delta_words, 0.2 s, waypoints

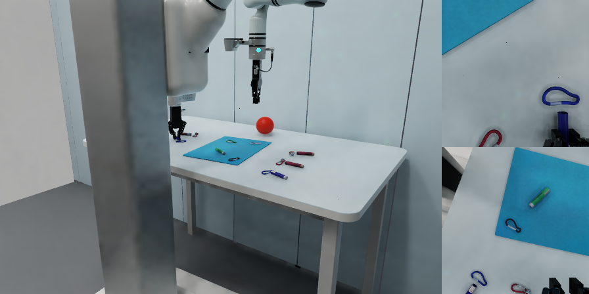R 123 176 1184, 0 100 0, 29 0 96, 17. L -198 377 1454, 0 100 0, -87 0 -50, 13. Camera 390, 0 28 96, 100 1 0

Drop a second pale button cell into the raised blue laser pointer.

R right 0 tipaway 0 close 1 L tipaway 0 open 9
